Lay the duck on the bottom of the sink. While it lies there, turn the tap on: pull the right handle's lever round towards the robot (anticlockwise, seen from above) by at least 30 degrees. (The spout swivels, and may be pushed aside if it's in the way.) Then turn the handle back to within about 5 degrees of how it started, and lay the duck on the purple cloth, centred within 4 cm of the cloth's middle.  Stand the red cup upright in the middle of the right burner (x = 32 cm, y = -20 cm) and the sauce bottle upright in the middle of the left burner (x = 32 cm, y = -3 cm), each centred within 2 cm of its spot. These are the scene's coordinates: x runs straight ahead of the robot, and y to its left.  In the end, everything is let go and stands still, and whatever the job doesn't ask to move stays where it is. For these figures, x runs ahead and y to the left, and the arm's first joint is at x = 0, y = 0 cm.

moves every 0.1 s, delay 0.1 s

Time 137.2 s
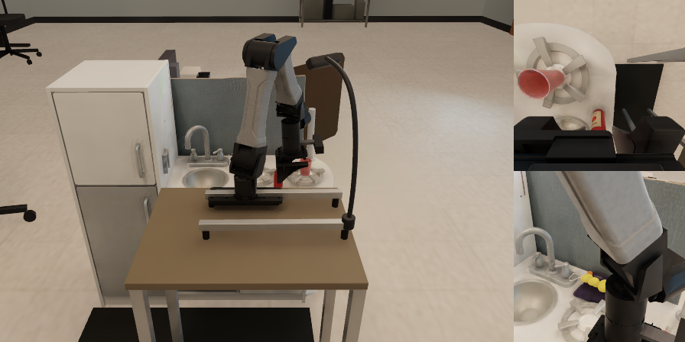C529 R519672550507600502501502400053

hold
hold
R500500500500500500462
R500500500500500500462
R500500500500500500475
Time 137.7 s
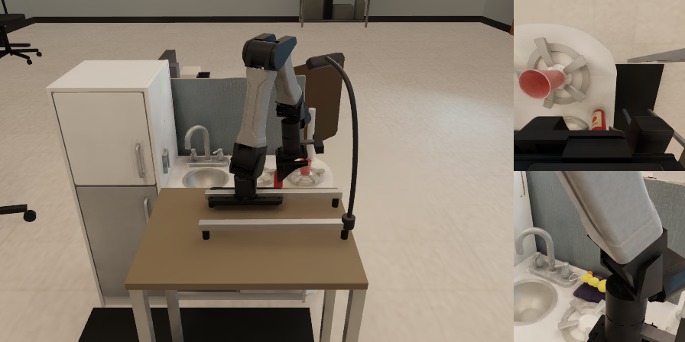C529 R519672550507600502501502400027

R500500499499500500489
R500500500499500500489
R500500500499500500489
R500495500
R500489499
R498478502
R496468505
R488466518
R481469530502501499490
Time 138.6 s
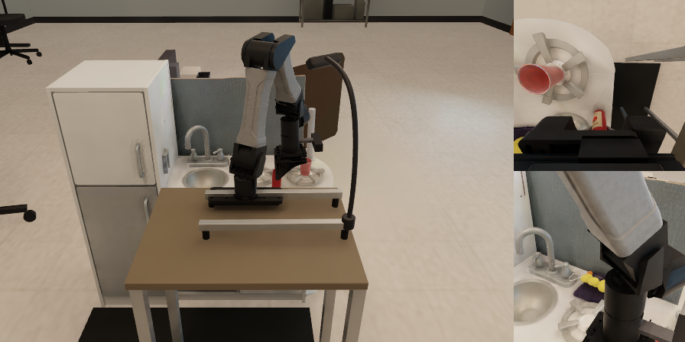C529 R517668551506600500503500400027

R470478539502502499490
R464484542501504500490
R467489537499506501490
R473494531498507501490
R483495519497508501490
